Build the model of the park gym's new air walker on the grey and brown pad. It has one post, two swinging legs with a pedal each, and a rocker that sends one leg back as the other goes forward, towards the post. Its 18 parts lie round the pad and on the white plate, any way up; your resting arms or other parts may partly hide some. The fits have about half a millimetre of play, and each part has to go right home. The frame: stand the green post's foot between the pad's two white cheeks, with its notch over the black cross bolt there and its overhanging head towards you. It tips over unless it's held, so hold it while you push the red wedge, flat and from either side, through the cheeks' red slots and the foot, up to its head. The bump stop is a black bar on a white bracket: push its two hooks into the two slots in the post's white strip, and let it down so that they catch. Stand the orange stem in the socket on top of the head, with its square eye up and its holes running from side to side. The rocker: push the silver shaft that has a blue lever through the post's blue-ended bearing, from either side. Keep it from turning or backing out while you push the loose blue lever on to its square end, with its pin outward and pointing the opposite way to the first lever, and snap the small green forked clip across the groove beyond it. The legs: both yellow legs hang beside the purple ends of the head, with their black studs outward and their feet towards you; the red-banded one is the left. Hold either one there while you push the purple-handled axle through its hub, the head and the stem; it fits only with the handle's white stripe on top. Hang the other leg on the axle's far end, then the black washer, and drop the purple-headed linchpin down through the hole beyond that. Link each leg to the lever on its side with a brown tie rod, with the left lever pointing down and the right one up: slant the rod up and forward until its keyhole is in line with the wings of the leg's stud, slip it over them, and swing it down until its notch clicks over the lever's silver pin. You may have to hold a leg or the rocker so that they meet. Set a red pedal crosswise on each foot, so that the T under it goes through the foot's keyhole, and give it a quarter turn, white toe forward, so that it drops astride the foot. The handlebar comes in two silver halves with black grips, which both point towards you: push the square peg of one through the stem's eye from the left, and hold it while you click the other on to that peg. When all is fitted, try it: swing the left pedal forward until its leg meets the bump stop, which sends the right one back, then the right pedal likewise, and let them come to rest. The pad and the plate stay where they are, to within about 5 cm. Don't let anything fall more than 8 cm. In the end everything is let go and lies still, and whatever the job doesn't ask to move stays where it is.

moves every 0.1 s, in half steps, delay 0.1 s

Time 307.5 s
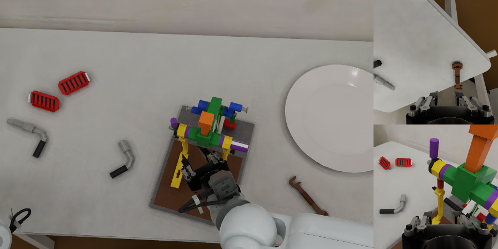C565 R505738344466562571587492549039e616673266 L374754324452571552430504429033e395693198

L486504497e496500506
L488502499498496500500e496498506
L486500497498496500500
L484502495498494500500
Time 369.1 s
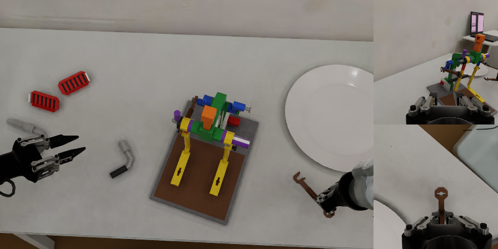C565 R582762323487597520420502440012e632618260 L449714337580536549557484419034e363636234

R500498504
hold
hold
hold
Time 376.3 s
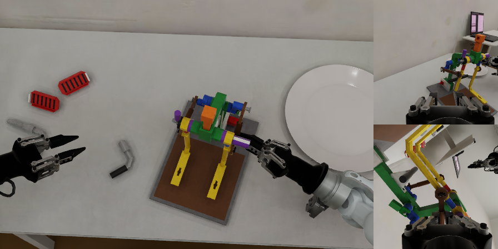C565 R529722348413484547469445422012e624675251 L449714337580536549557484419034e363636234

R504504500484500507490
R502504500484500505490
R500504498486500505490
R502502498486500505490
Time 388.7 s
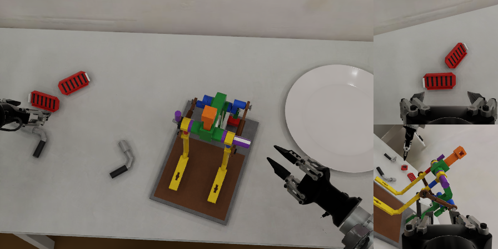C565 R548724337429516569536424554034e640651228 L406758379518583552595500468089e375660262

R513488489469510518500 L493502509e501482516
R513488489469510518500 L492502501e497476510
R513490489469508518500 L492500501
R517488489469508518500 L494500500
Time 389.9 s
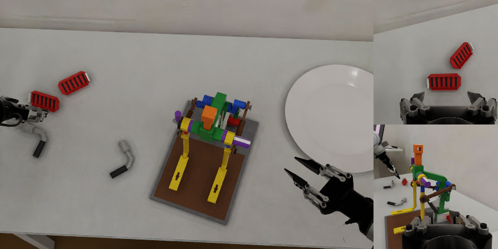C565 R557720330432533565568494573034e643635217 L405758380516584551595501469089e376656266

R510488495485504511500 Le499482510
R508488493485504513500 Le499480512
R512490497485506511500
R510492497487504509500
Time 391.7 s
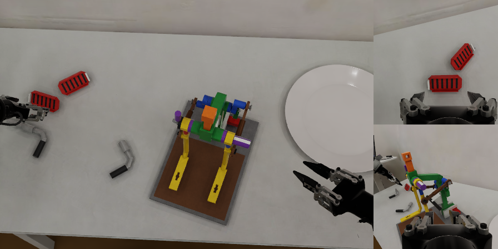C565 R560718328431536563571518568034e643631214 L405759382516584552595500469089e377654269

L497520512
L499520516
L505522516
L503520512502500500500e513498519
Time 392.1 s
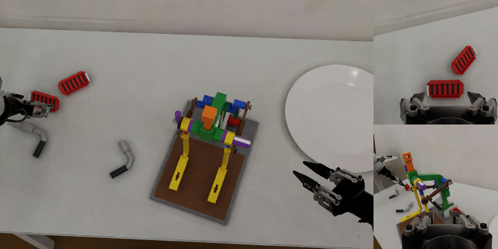C565 R560718328431536563571518568034e643631214 L406762386517583553595500469089e380656272

L498514506e507492516
L498512504
L501510508
L505514510
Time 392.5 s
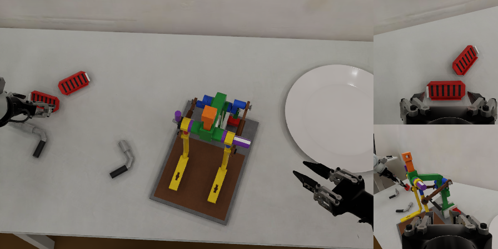C565 R560718328431536563571518568034e643631214 L406765388517583554595500470089e382656275

L503516508
L500512502
L498506498
L500504498
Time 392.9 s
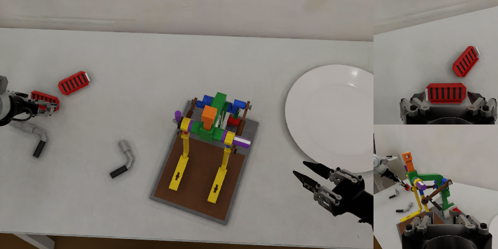C565 R560718328431536563571518568034e643631214 L407767389517582554595500470089e384657277

L500504498
L500504498
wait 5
L502504502
L502508504
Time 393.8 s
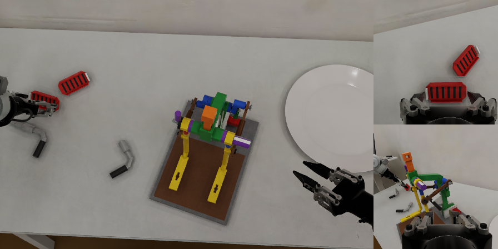C565 R560718328431536563571518568034e643631214 L407767389517583554595500470089e384657277

L502510506
L500510506
L500512506
L500512506
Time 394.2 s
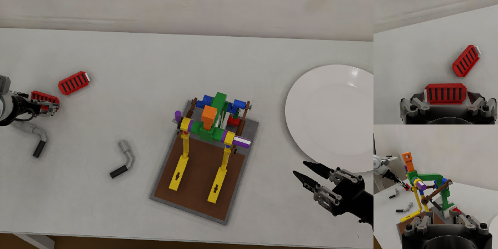C565 R560718328431536563571518568034e643631214 L407769390517583554595500469089e385659278

L500512506
L498510506
L498506504
hold
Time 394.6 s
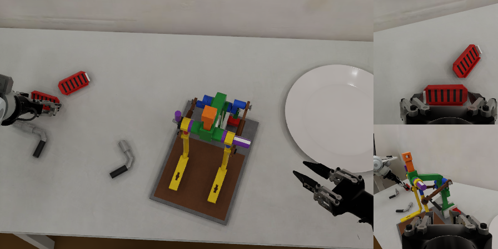C565 R560718328431536563571518568034e643631214 L408771391517583554595500469089e387660280

hold
hold
hold
L500500500500500500460
L500500500500500500460
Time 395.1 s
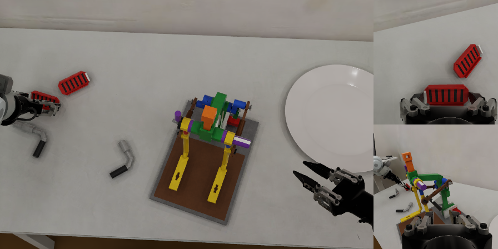C565 R560718328431536563571518568034e643631214 L407771391517583554595500470086e387660280

L500500500500500500460
L500500500500500500460
L500500500500500500460
L500488500
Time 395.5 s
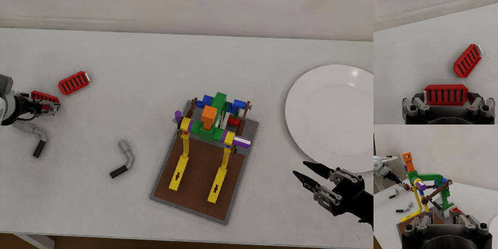C565 R560718328431536563571518568034e643631214 L407771391517583554595500469084e387660280

L500476500
L500458502
L500446502
L502450504
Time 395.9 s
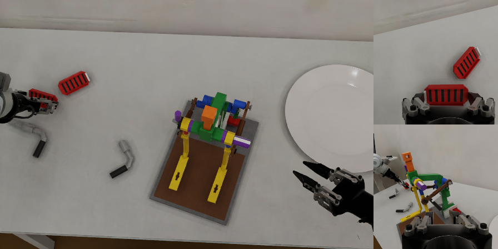C565 R560718328431536563571518568034e643631214 L407766391517583553595501469084e385658279

L504460504
L504478502
L502490502
hold
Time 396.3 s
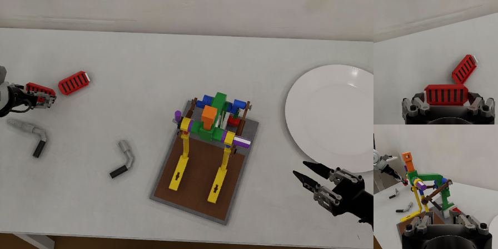C565 R560718328431536563571518568034e643631214 L408760391517583554595500469084e383655277

Le500490504
L510496493500506500490
L517492489502516504490e494492494
L533490480504526506490
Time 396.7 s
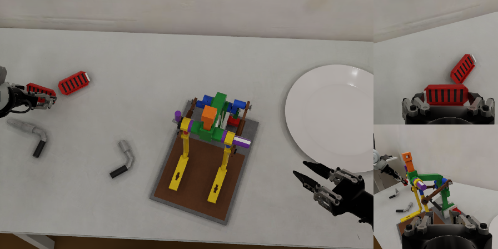C565 R560718328431536563571518568034e643631214 L409760391518583553594501466084e383653277

L542490473505532508490
L550490467505538508490
L552488467505540508490
L548488467505538510490
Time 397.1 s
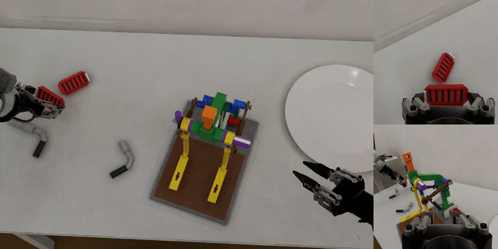C565 R560718328431536563571518568034e643631214 L417758385526582551583508445084e381651276

L550488467505538510490
L552488467505538510490
L550488465505538510490
L550488465505538510490
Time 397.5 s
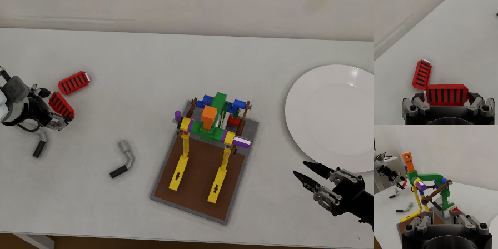C565 R560718328431536563571518568034e643631214 L426756379532583546563517425084e379647275

L550488465505538510490
L550488467505538510490
L550488467505538510490
L550490465505538510490
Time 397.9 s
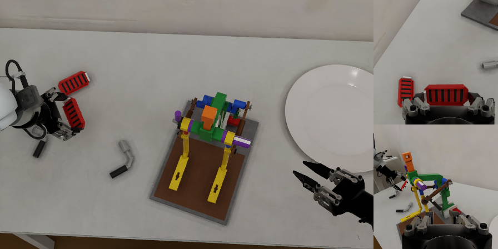C565 R560718328431536563571518568034e643631214 L435754372537584539539524411084e379644275

L554490464505540510490
L554488464505540510490
L554488464505538510490
L552490465505538510490
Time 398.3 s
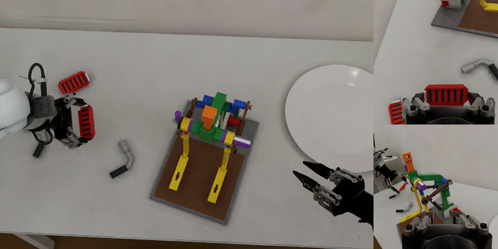C565 R560718328431536563571518568034e643631214 L445752366540586531511530405084e380641277

L554490464505538510490
L552490465505538512490
L554490462505538512490
L554490462507538510490
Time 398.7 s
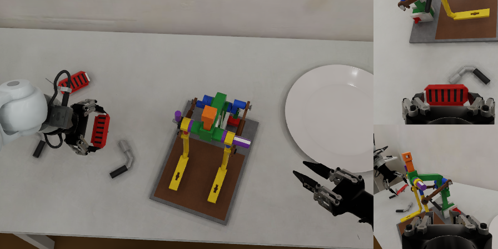C565 R560718328431536563571518568034e643631214 L454750360540588524482533407084e381639280

L552492463507538510490
L550494463505538512490
L552492463505538512490
L552492465507538512490
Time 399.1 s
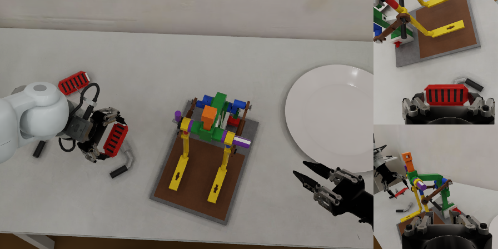C565 R560718328431536563571518568034e643631214 L464749353538591518455535418084e385636284

L552492463507538512490
L552494461507538514490
L552494463509538513490
L552494463509538511490
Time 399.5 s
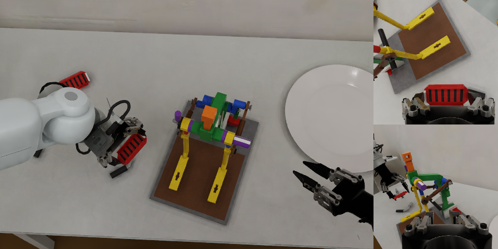C565 R560718328431536563571518568034e643631214 L474747347533593514432534435084e390634289

L552494461509538511490
L552496463509538513490
L556498462509538513490
L556502470509536513490
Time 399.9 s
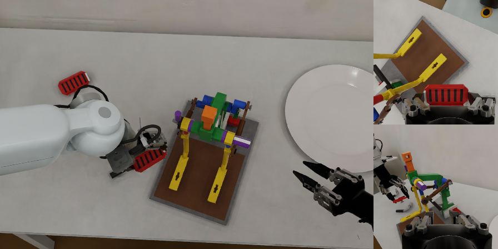C565 R560718328431536563571518568034e643631214 L485746341528595513414531459084e397631295

L558506472509536513490
L561508476509536515490
L561512476509536515490
L555512480509534515490
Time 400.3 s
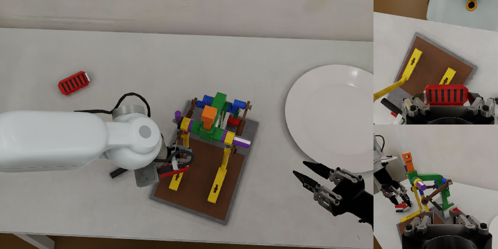C565 R560718328431536563571518568034e643631214 L498747336522597514404524485084e409629303

L543512485509528513490
L535510490507522510490
L516506495502510506490
L510506495502508506490
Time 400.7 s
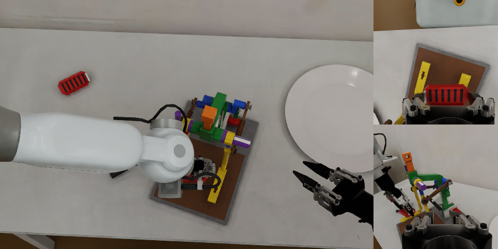C565 R560718328431536563571518568034e643631214 L507749333518597516402517504084e421629308

L512506495504510506490
L518506493504512506490
L512506493502508506490
L510506493502506504490
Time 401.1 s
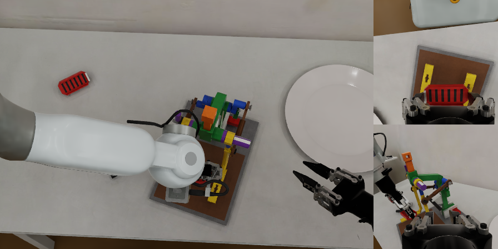C565 R560718328431536563571518568034e643631214 L511750332516597518402514511084e426629310

L508506495502506504490
L508508495502508504490
L508506495502508504490
L502506496e502512502
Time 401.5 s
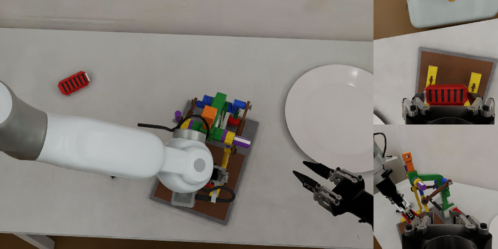C565 R560718328431536563571518568034e643631214 L514750332515597519402512517084e429629311

L498504496e496512500
L494502498
L494502500
L494502500
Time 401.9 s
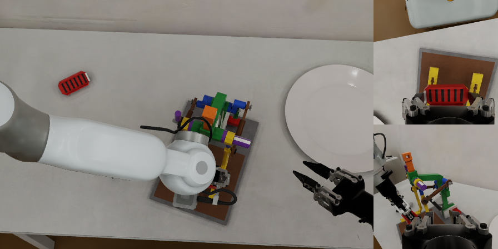C565 R560718328431536563571518568034e643631214 L514751331515597519402511518084e429630311

L496502500
L496502500
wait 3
L514502495502506504490
L526504492507512508490
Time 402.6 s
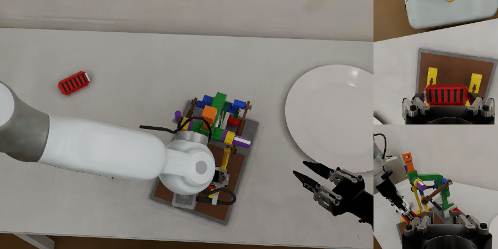C565 R560718328431536563571518568034e643631214 L514751331514597519402510518084e430630311

L531506490506516506490
L522506493504512504490e518520503
L516506495504510504490e508526501
L520504493502508504490
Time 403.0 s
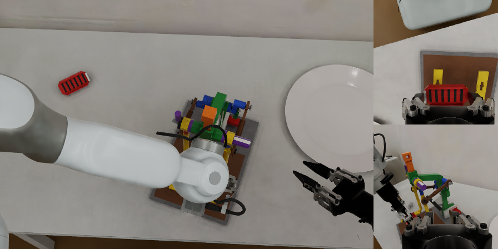C565 R560718328431536563571518568034e643631214 L518752330511597522404505527084e435631312

L518504493502506502490
L518504495502506502490
L516506495502508502490e506526500
L514504495502506502490e498532498
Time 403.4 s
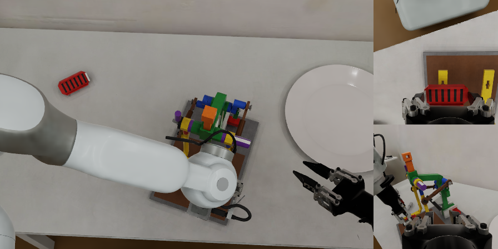C565 R560718328431536563571518568034e643631214 L521752329510597523405503532084e438634312

L506502496
hold
hold
hold
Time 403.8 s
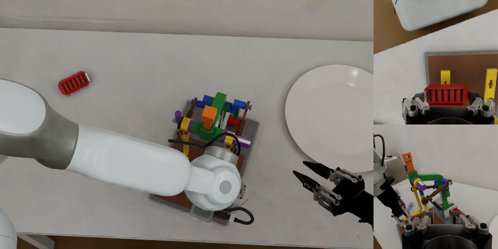C565 R560718328431536563571518568034e643631214 L522753328510597523406502534084e438637312

hold
L500506498
L498512496502500502490
L498510498
L502506498e496520498
Le492518497
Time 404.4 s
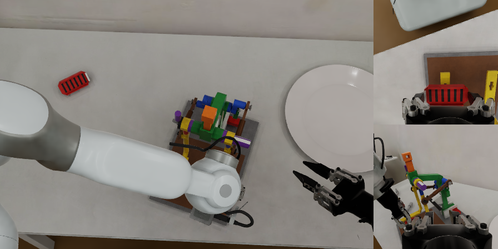C565 R560718328431536563571518568034e643631214 L522754328510597524406501534084e438638312

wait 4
L498502500
hold
hold
Le494512498
Le494512498
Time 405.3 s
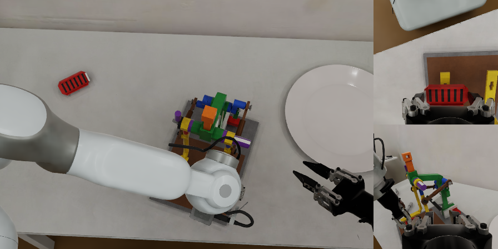C565 R560718328431536563571518568034e643631214 L522754328510596524406501534084e437641312

hold
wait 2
L502504500
L502510498
L502514500
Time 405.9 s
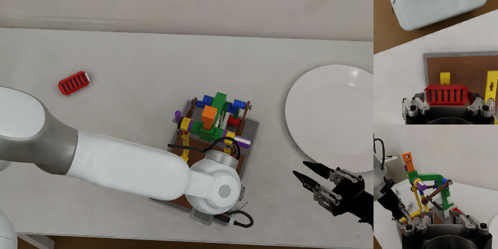C565 R560718328431536563571518568034e643631214 L522755328510597524406501534084e436642311

L500514500e494526494
L500512502e489530493
L500514500
L500508500
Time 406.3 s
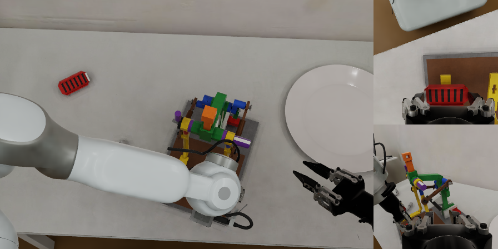C565 R560718328431536563571518568034e643631214 L522758328510597524406501534084e436646311

hold
hold
hold
L500506500
L500512500
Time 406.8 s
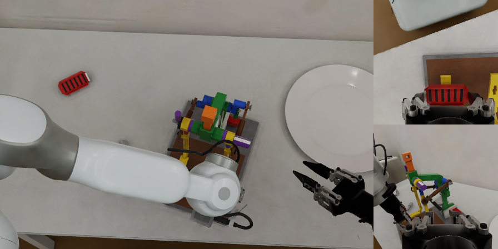C565 R560718328431536563571518568034e643631214 L522758328510597524406501534084e436647310

L500510500
hold
hold
hold
